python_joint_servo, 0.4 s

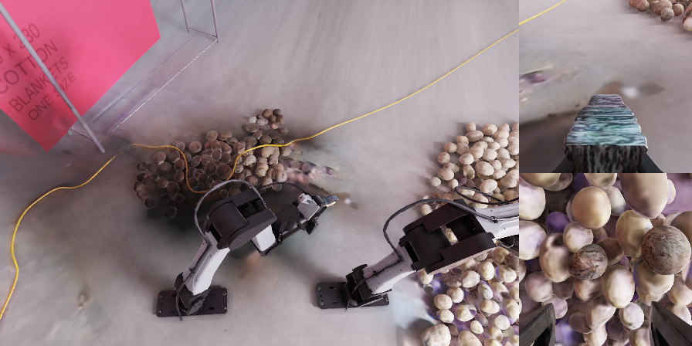R joints -78 100 90 -66 0 -36, 78 -598 161, 5 -24 -97, -67 -73 15, 61. L joints -57 124 40 72 -1 0, 272 -176 44, 55 -81 -22, -83 -56 0, 23. Camera -166 25 929, 55 0 -84, -4 -100 -2
right.servo_j([-1.363, 1.739, 1.564, -1.147, 0.007, -0.637])
right.gripper.move(0.061)
left.servo_j([-0.990, 2.173, 0.700, 1.249, -0.012, 0.004])
left.gripper.move(0.023)

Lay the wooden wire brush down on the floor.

right.servo_j([-1.362, 1.721, 1.592, -1.201, 0.001, -0.634])
left.servo_j([-0.991, 2.180, 0.692, 1.277, -0.001, 0.001])
left.gripper.move(0.000)
